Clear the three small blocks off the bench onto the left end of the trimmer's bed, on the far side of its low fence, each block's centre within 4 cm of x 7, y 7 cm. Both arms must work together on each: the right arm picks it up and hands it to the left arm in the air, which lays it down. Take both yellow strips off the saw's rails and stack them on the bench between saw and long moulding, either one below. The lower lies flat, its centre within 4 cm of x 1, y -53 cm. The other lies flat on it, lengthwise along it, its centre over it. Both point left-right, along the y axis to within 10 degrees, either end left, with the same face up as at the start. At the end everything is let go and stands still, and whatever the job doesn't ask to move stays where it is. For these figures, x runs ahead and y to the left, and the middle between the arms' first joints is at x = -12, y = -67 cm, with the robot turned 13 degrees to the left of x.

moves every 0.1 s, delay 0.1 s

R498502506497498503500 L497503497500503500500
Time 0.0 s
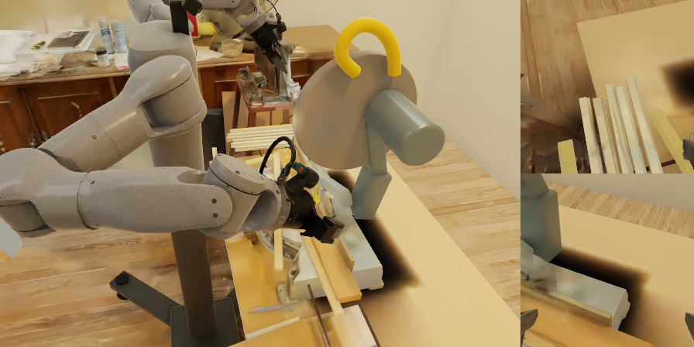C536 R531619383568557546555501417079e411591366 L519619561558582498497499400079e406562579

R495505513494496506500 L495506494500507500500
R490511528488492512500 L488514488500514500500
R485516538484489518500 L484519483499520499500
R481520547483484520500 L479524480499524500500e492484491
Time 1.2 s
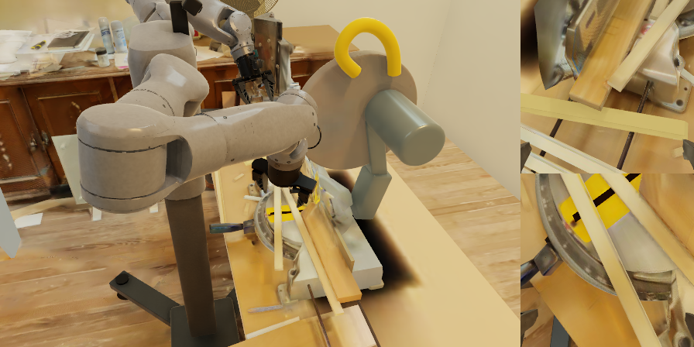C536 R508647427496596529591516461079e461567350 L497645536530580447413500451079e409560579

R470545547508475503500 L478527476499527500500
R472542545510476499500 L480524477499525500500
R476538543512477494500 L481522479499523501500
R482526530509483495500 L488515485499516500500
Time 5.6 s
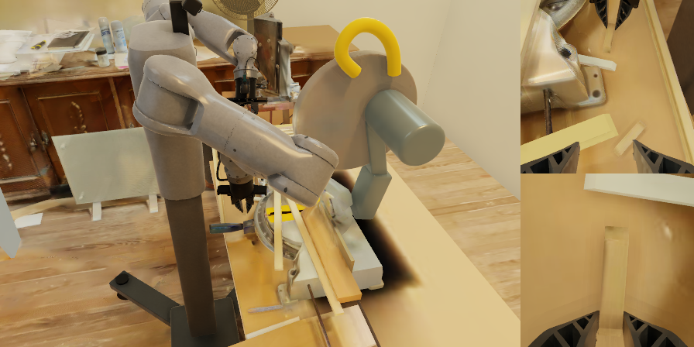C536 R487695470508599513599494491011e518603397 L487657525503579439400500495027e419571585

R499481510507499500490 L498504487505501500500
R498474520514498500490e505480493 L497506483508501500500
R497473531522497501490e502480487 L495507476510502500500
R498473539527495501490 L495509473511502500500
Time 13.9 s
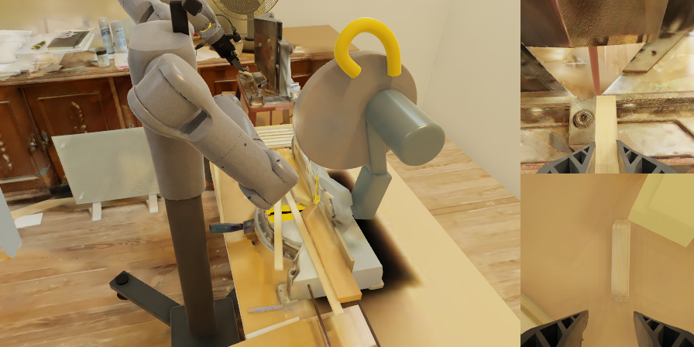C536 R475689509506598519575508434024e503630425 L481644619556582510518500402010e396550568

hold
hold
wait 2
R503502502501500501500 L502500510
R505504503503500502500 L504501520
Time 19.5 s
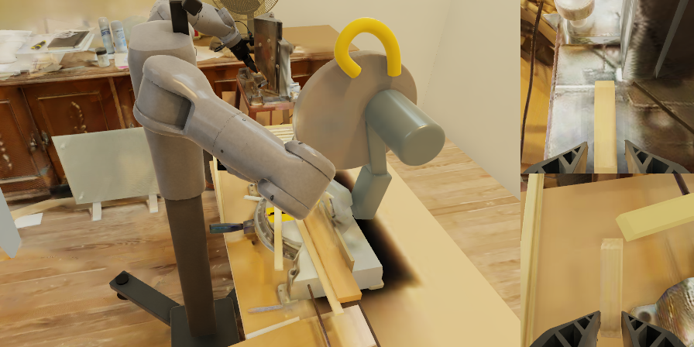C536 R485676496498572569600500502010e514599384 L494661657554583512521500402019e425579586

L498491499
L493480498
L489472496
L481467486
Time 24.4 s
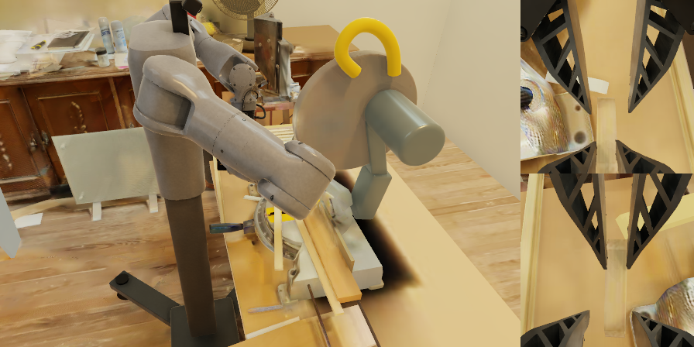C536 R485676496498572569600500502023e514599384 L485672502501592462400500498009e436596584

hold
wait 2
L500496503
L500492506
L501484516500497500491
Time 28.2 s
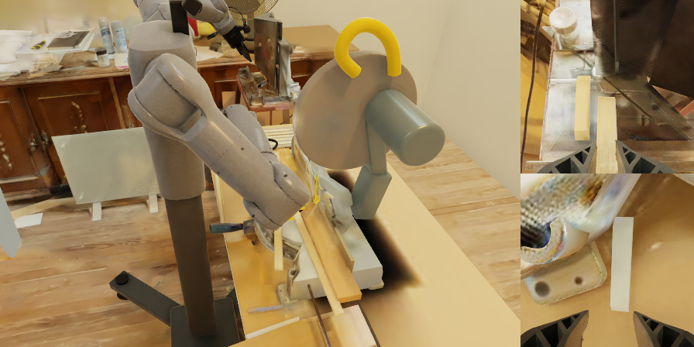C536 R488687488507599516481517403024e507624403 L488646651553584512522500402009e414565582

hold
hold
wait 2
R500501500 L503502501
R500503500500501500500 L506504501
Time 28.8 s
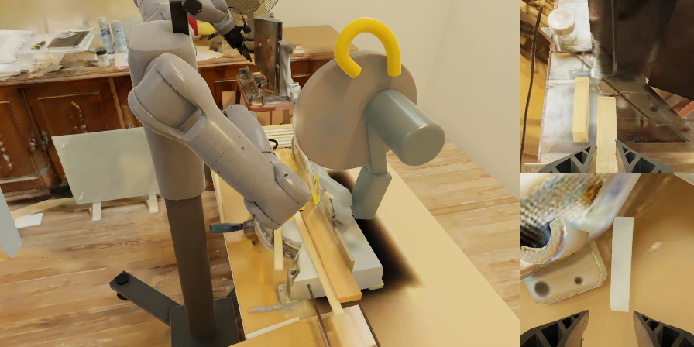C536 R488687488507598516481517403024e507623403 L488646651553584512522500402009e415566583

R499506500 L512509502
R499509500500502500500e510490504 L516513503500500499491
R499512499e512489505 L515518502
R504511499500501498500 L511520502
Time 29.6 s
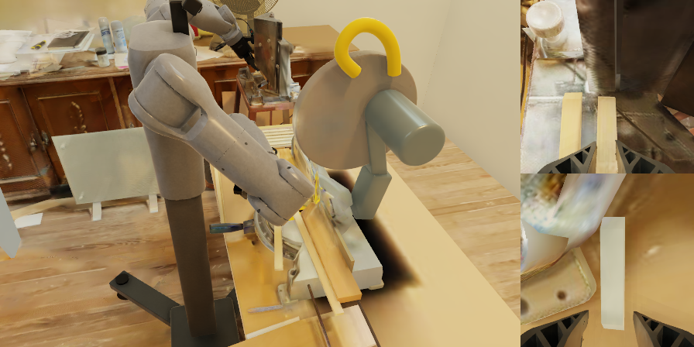C536 R487695488507598516477517404024e509621404 L495658652554583511522499402009e421574585

R503502500 L499509500
R502502500 L498507499
R501502499500500500477 L498505499500500500514
R501502499500500500477 L498505499500500501510
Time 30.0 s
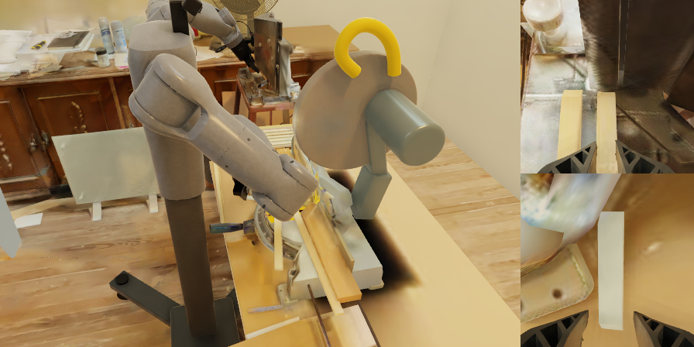C536 R488695488508598516477518404011e511620405 L495660652555583512522500402012e422575585

R500501499500500500490 L498503499500500501506
R500501499500500500490
R500501499499500500490
hold
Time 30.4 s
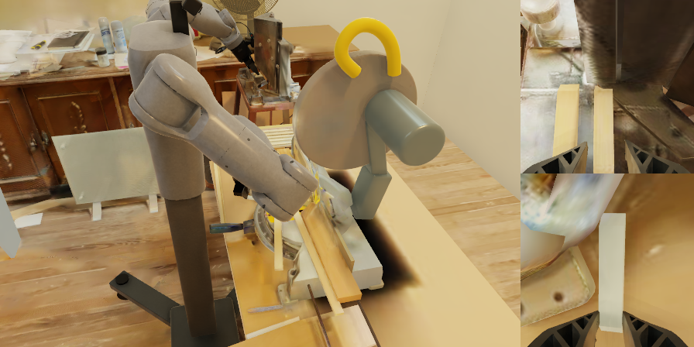C536 R488695488508598516477518404011e511620405 L495661652554583512522499402019e422575585

R499497498 L498496500
R498493497 L497491500
R496485493502496501490e508486492 L493482498
R494479489504492501490e510480484 L491473495
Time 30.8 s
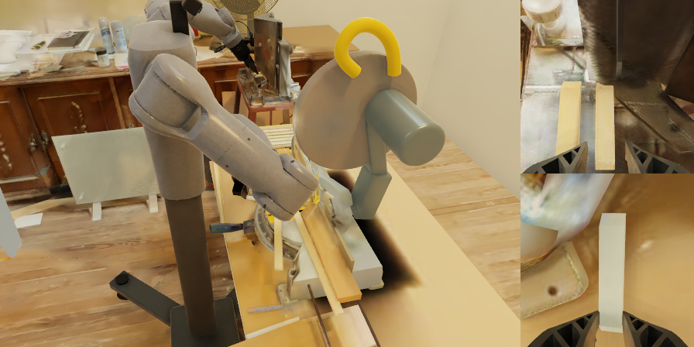C536 R486693487506598517479517404011e512617403 L494657651554584511522499402019e419571584

R495479484507484498490 L483469486501501500500
R493480482509477498490 L477468477
R495483482509475496490 L474476462500505500500
R499485486510474494490 L477483450500508500500
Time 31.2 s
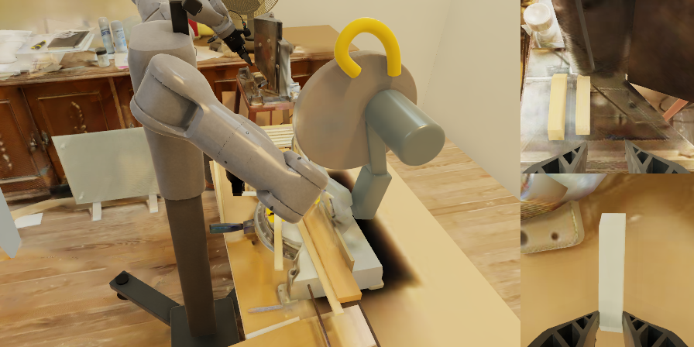C536 R483685481502595530511530405011e513608392 L486645642555583510518500402019e410559579

R499487490510474492490 L483492439500512500500
R503488495511476489490 L491496434500515500500
R503489500510476488490 L496500432499517500500
R504491503510476487490 L500501432500519500500
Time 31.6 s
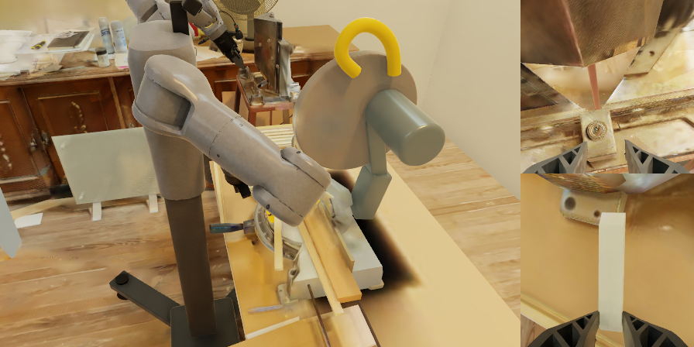C536 R482680479500589545550539423011e512600382 L482643615556583499497500400019e401547571

R505492508510476486490 L502503432500521500500
R505493510509477485490 L505504432499523500500
R505494514508477483490 L506504431499523500500
R505496515508477483490 L507503432500523500500
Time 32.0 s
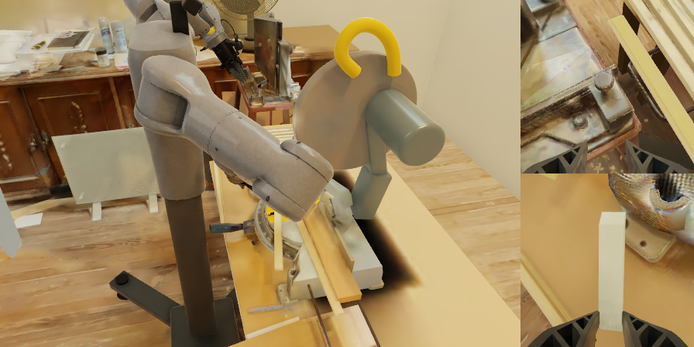C536 R484677484501582558581533452011e513595380 L484645587553583481465500406019e399544567

R503496519508476483490 L506505432501524500500
R504497519507476482490 L506506432501525500500
R502497520506477482490e511498517 L504509431502527502500
R501498519505479483490e511499519 L503512432503528503500
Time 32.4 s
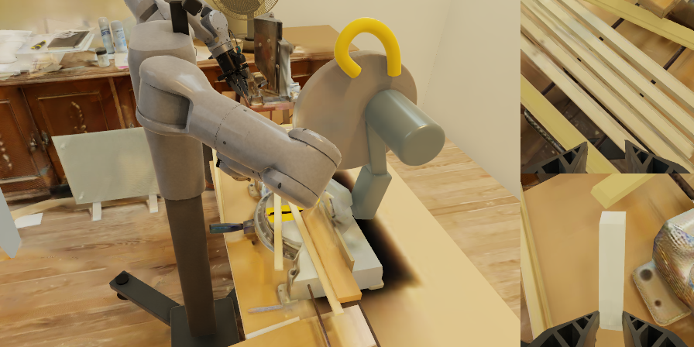C536 R485676491500575566598512487011e516592385 L485648560541585466434502425019e402545569

R499498516504485488490 L501514431504530503500
R499499511502490492490 L500516431506531503500
R499499506501495496490 L499517430506531503506
R499499503 L499516429505531503506
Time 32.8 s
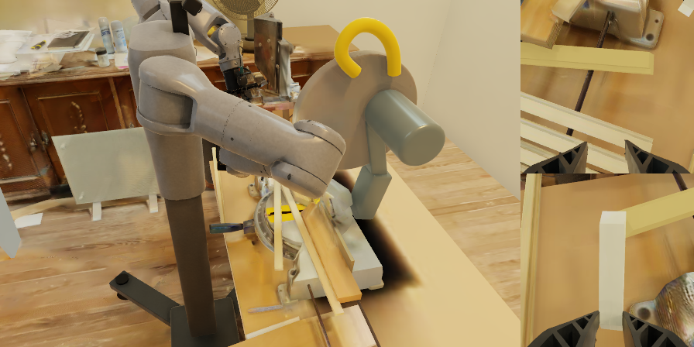C536 R485676496499572569600500502011e519592390 L485656534519591462408502460021e412557578

L500514436503528502505
L502511441502525501500
L502507457501517501500
L503502468498510500500
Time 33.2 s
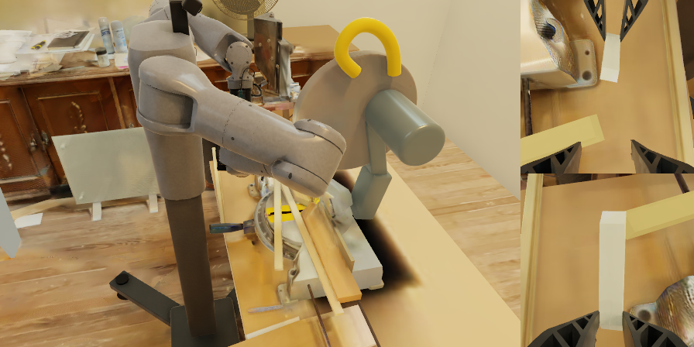C536 R485676496498572569600500502011e519592390 L484661512502593464400500494025e426580586

L502501486500505500500
L501500495
hold
hold
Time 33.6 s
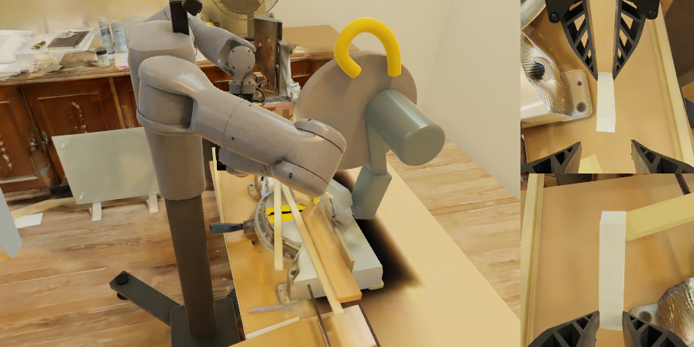C536 R485676496498572569600500503011e519592390 L484662509500593464400500498025e430589585

hold
L501503498
L501507495
L501513490
L500517486499500500500
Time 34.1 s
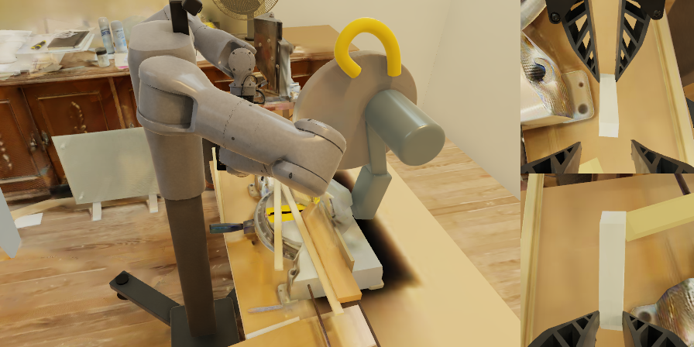C536 R485676496498572569600500503011e519592391 L485664507501594465400500498025e432592585

L499516485
L498514487
L499509491
L499505495
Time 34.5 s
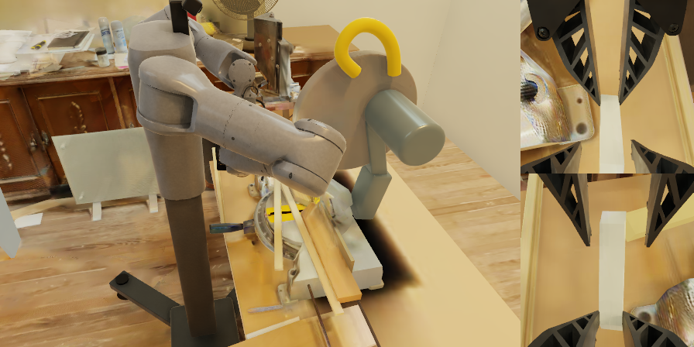C536 R485676496498572569600500503011e519592391 L485670502501593464400500498025e434597583

L500502498500500500474
L500501499500500500474
L500501500500500500489
L500501500500500500490
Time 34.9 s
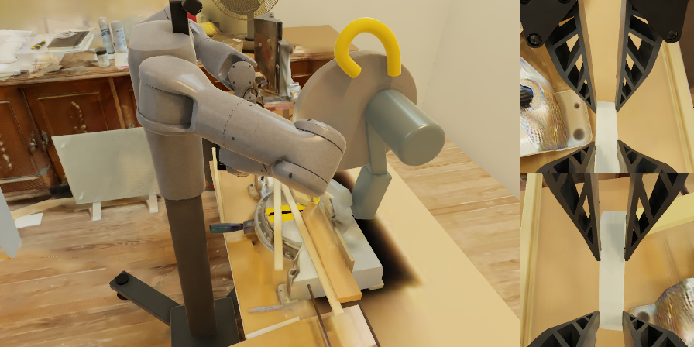C536 R485676496499572569600499502011e519592391 L485670502501593464400500498011e435599583

L500501500500500500490
L500501500500500500490
R500500500500500500514
R500500500500500500514
R500500500500500500511
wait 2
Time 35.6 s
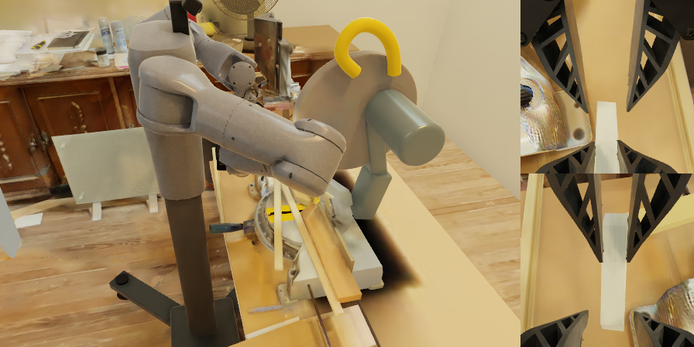C536 R485676496499572569600500503024e519592391 L485671502501593464400500498011e435598583

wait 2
L500495503
L500491506
L502483518499496499490
L502477527498493499490
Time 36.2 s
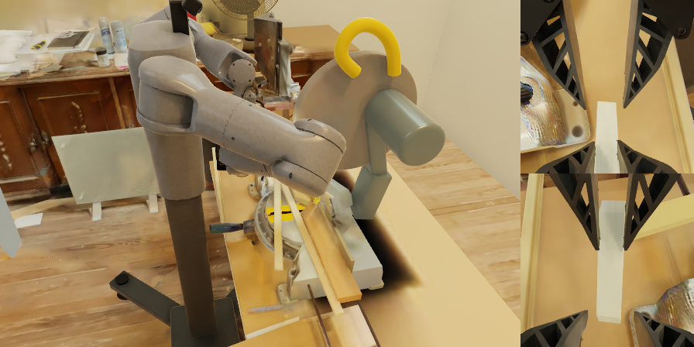C536 R485676496499572569600500503024e519592390 L484667504501592461400500496011e431590584

R502498494501501501500 L502476545499486498490
R503496488 L502476556498480497490
R508494473502502502500 L501480568498474498490
R511490463503502503500 L500483573497470498490
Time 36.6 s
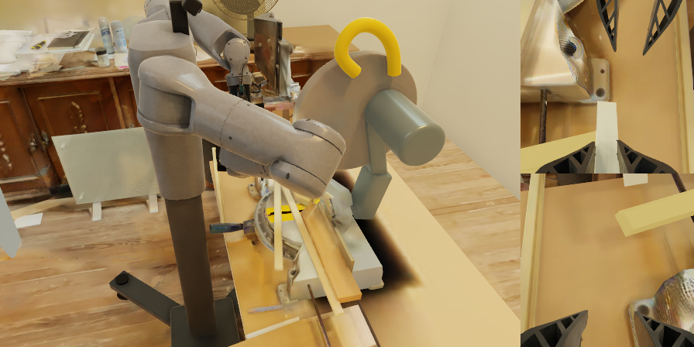C536 R485674491497570571600501503024e515588382 L486656522515588456404502470011e418563582

R517489449503504503500 L500484577497469498490
R521486442503505502500 L500483575497469498490
R523487441502506501500 L500484573497469498490
R523486444502506500500 L499485572497469498490
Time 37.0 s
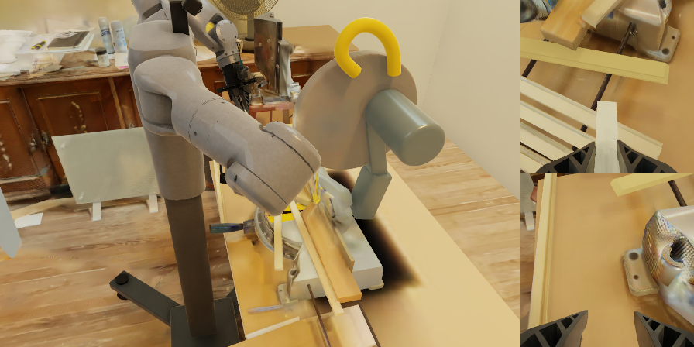C536 R489669469494567574600506503024e492581362 L486650551537584461427501432011e406543571

R521486446502506498500 L496489572498468499490
R523486447501507497500 L495491572499468499490
R520486453501508497500 L493493571501468500490
R517489456500508496500 L492494571501468501490
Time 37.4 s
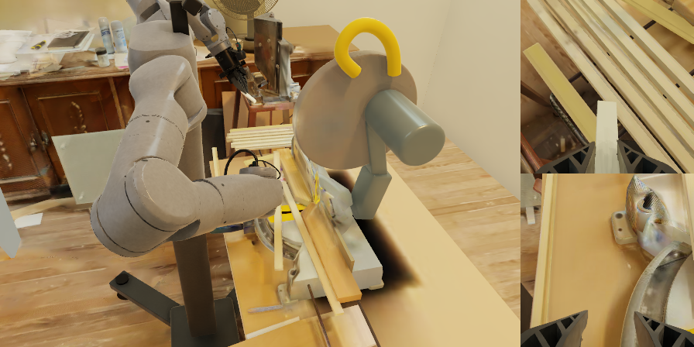C536 R495664449498567575600502500024e455584349 L485646580552583480466499406011e401540566

R507493469500505498500 L492494569501469501490
R504497479499504499500 L493495570501469501490
R501499490 L497497568501474500490
R500500496 L501498567501480500490
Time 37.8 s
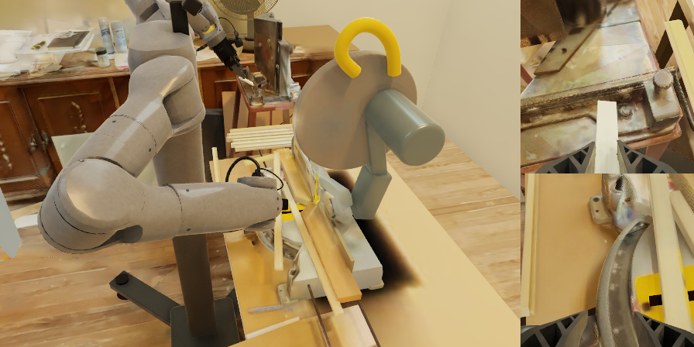C536 R498662440503567574600500496024e440585350 L482644608554584505509500400011e401542567

L508500566500488500490
L515502566500494499490
L516504560501497499490
L515504552
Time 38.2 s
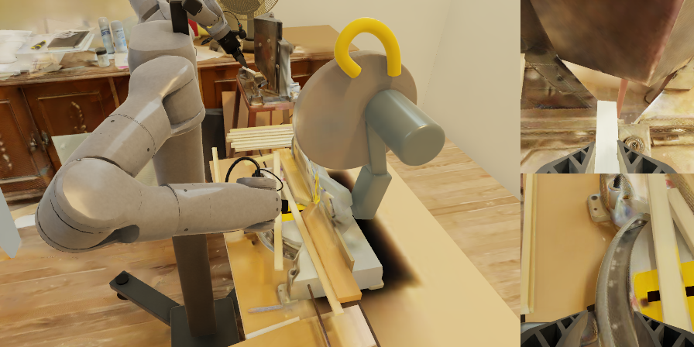C536 R497662439503567574600500496024e439585351 L486645635553584511521500402011e407552576

L511503536
L508502523
L505500511
L503499504
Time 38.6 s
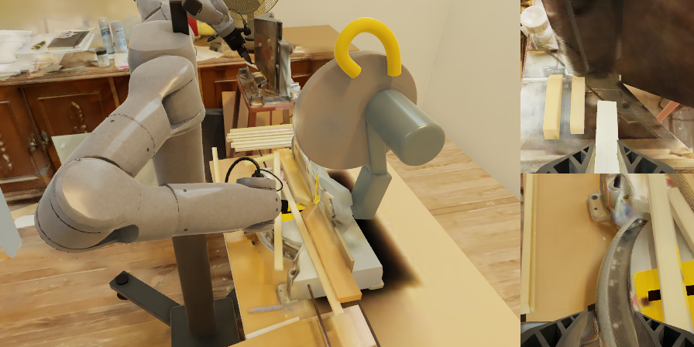C536 R497662439503567574600500496024e439585351 L489646645553584512521500402011e413559581

hold
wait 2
L504502501
L507505501
L513511502499500501490
